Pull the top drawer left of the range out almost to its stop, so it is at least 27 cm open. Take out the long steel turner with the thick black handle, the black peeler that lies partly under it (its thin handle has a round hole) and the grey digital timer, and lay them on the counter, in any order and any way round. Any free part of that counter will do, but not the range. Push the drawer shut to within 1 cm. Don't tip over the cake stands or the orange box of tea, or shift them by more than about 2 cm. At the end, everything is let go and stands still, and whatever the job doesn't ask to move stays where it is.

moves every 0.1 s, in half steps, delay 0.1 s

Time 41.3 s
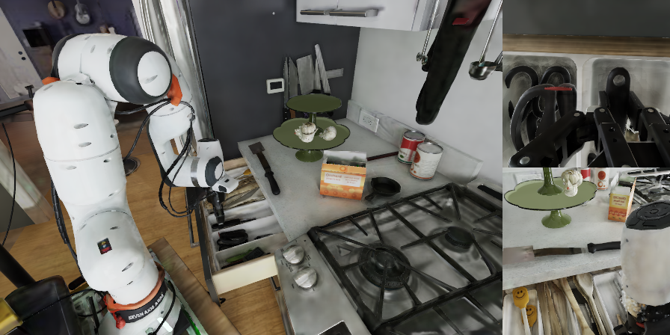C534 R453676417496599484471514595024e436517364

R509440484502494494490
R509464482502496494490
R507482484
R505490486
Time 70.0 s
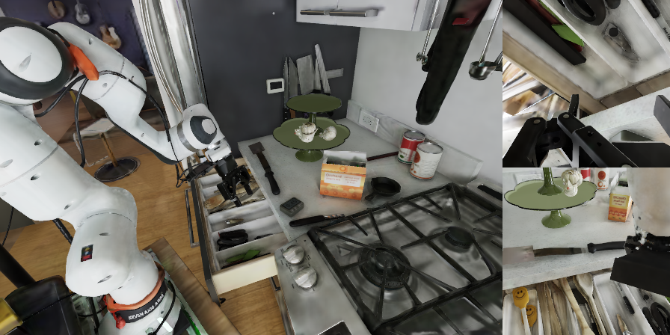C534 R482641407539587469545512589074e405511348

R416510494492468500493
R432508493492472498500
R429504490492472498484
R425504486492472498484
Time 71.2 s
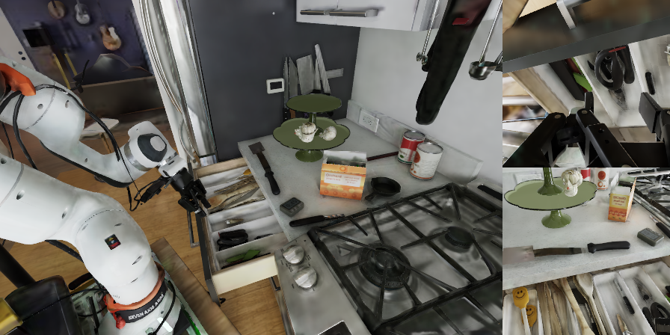C534 R446646404546586480512516598048e388515328

R415500476488472499491
R433498477488476497500
R431500477488476497492
R427504476488476497492
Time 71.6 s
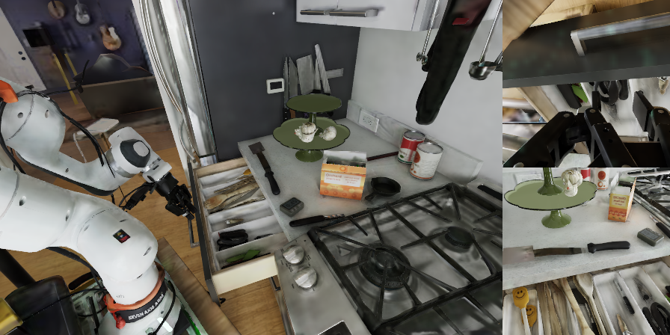C534 R434647402548586484501517598036e387517320

R415510474486474499494
R433506477488478497500
R445526481488482497492
R453548482490484497492
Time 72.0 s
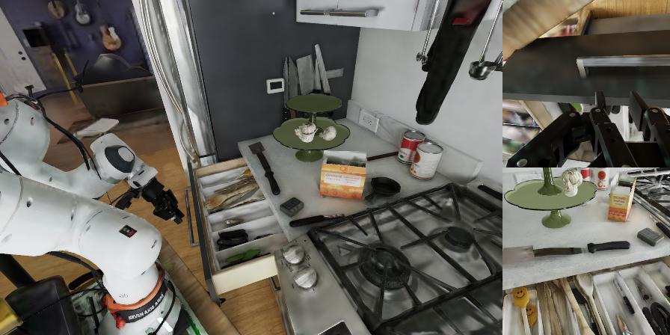C534 R424649400549586488490520598030e388517317

R455562482490488497492
R463584488490492499488
R474598493492494500488
R482598499492498502488
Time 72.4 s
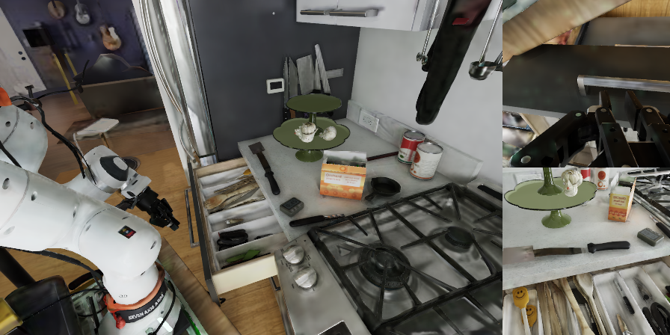C534 R421656398553584490486521597017e387517322

R494590502490500506500e549478676
R502578510491500510500e562484667
R505552520493500512500
R503532526497500512500
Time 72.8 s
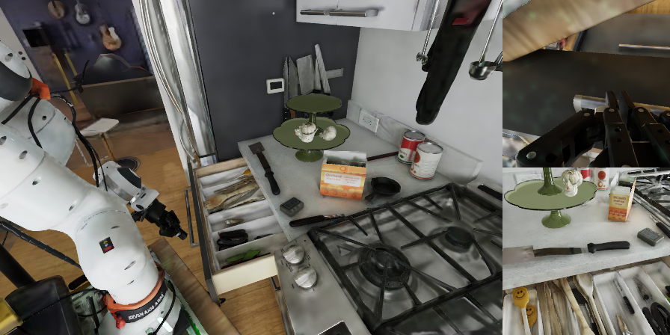C534 R426669397555583487486524596009e388515342

R503514530499500510500
R512504531
R522500533
R534498536500494500500
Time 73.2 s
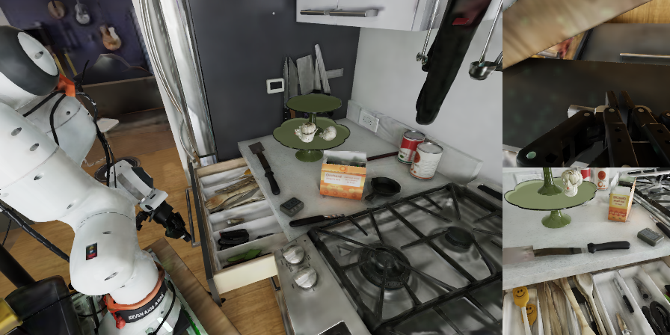C534 R428672398550585485487524596009e392515350

R556496541500494498500
R574494546500492498500
R562492543498492498500e516504537
R574490546498492498500e514506541
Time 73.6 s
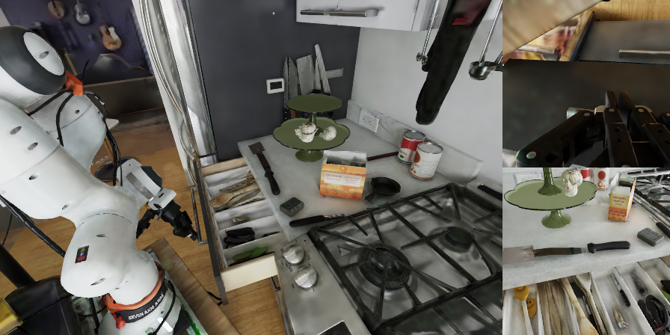C534 R436672400549586485488523597009e394515354

R583490550498492496500
R589492554500490498500
R599492557500490496500
R605490559500490496500
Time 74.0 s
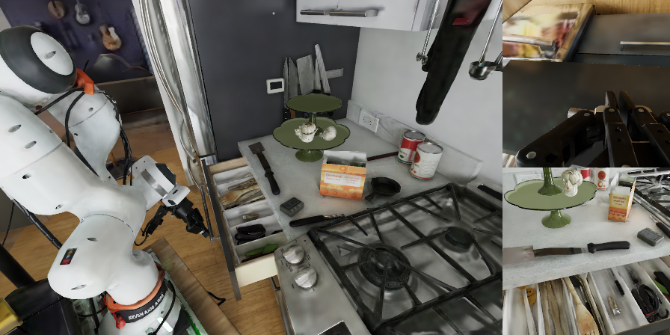C534 R447672403549586485489523597009e395516360

R607490559500490494500
R609490561498490494500
R609488561498490494500
R609490561498490494500
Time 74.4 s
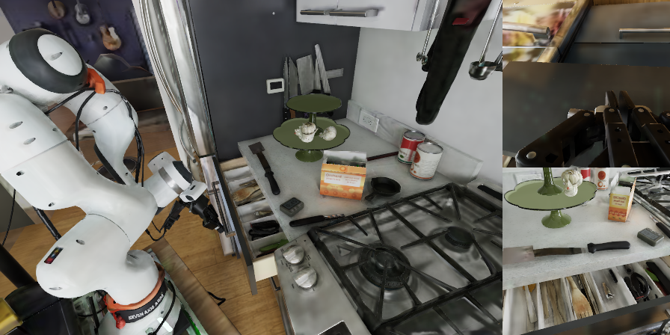C534 R459673407548586485489523597009e397518367

R611490561500488494500
R611490563500488494500
R611490563498488494500
R607490561498490494500
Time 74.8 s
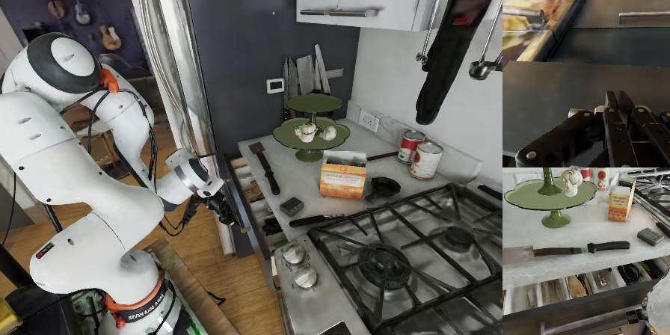C534 R474672411548586485488523597009e400522376

R599490559498490494500
R587490556500490494500
R575490554500490496500
R561492551500492496500
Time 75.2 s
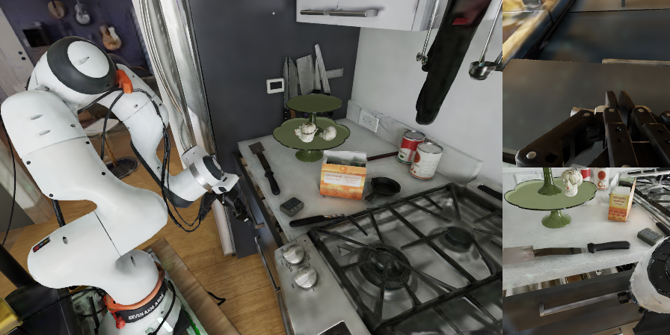C534 R486672414549586485488524596009e404524381

R542492548500492496500
R536492546502492498500
R532494546502492498500
R532494546502492498500e509512520
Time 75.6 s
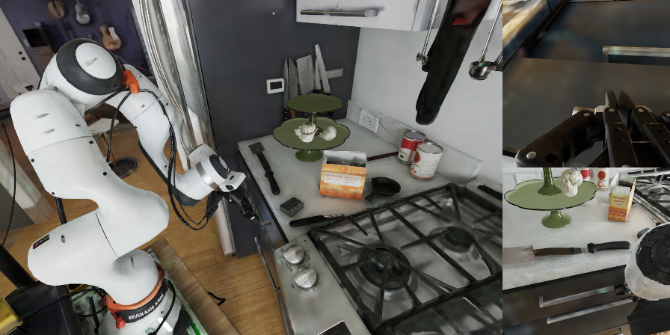C534 R490672415550585484488525596009e406526384

R532492546502492498500
R534492548502492498500
R536490548502492498500
R532490546502492498500
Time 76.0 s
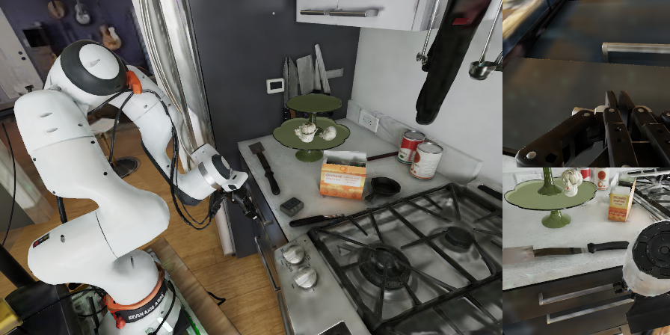C534 R492672415550585484488525596009e407526385

R528490545502492498500
R522490543502494498500
R520490543502494498500
R518490543502494498500
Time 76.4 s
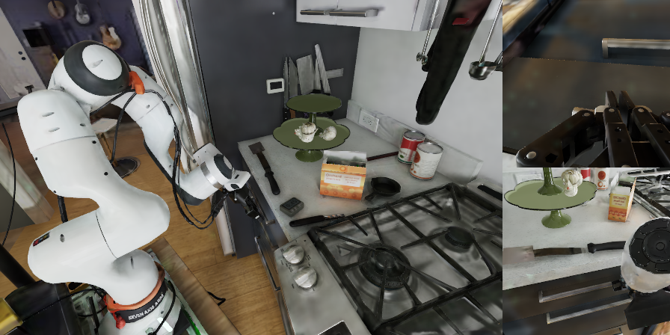C534 R494672416550585484488525596009e408527386

R516490541502492498500
R516490537502494498500
R515490529
R511492519
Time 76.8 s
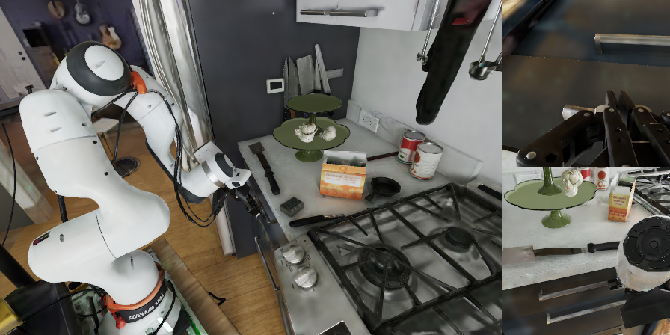C534 R495672420551585486485525596009e409527386

R506496508
R506494504
R506494502
R506494502
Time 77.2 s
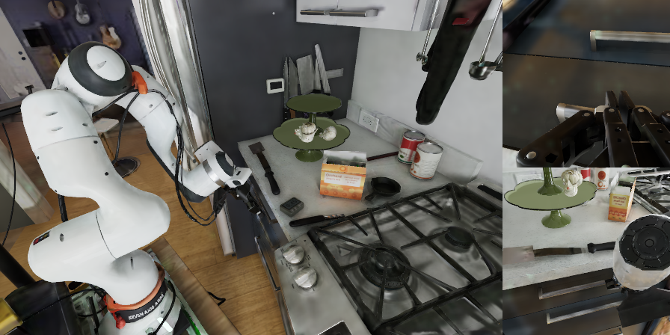C534 R495672421551585486485524596009e409527386

R506494502
R506494502
R506494502
R506494502
R506494502
R506494502
R492490498
R478486493
R453474484
R431464473
R424456466
R420460456
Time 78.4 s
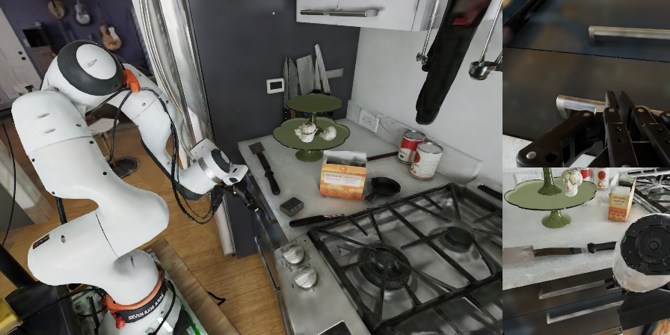C534 R492666423555583488484525595009e404525382

R421470448500506508509e503442400
R425478442499506510509e513446401
R429484439499506512521
R431490441497504512514
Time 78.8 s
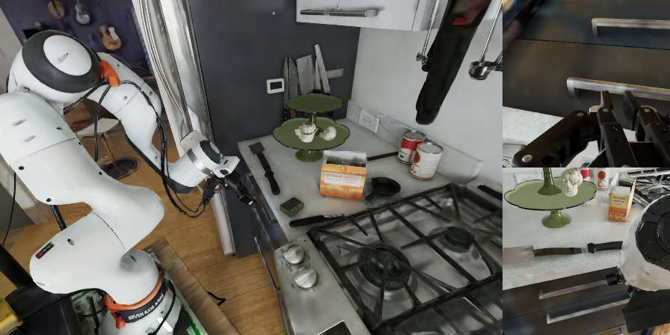C534 R488656421556582489485523596021e401519371

R431496441495502512540
R433502441493502512540
R441516443493502512540
R449528446491502512534
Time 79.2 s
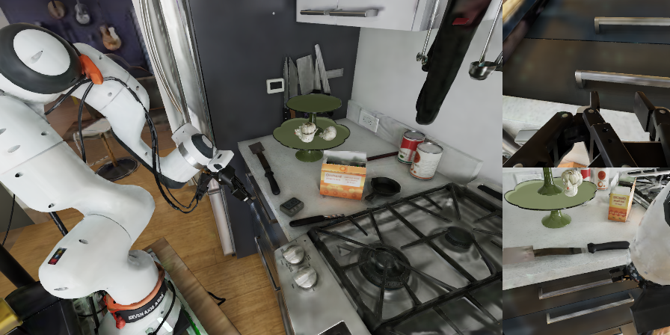C534 R484650420555583490485521597050e399516362

R459536446491502510525
R465538446491502510516
R465540448491502510507
R463540450490502508500
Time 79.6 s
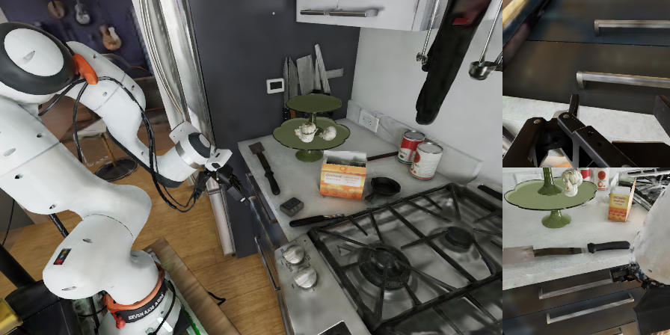C534 R483650419555583490485521597075e399515359

R466536458492500508500
R477524473494500506500
R487512489
hold
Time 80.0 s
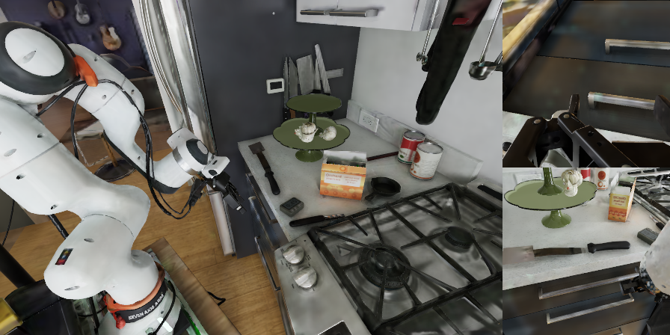C534 R479655413551585487484525596075e399515359

R502498504
R504496506
R504496506
R502496506
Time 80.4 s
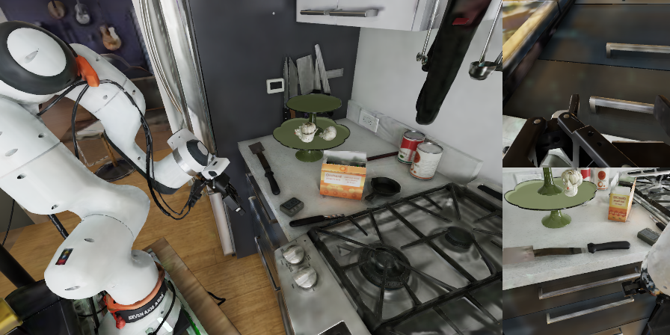C534 R479655413551585486485524596075e400514358

R502496506
R502498504
hold
hold
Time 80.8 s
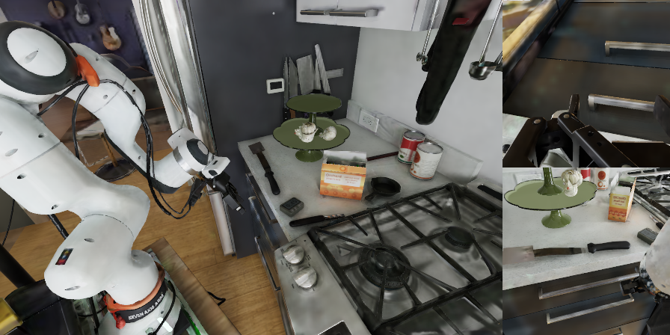C534 R479654414551585487485524596075e400514358

hold
hold
hold
hold
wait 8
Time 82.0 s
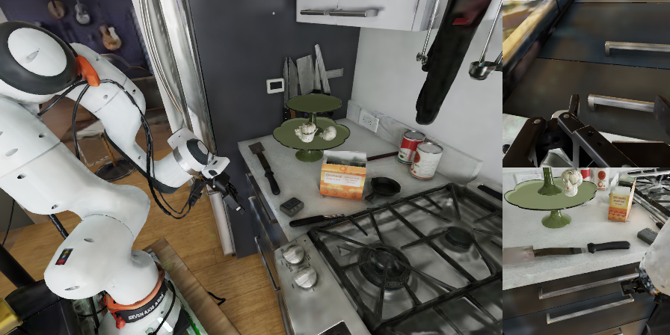C534 R479654414551585487484525596075e400514358

done
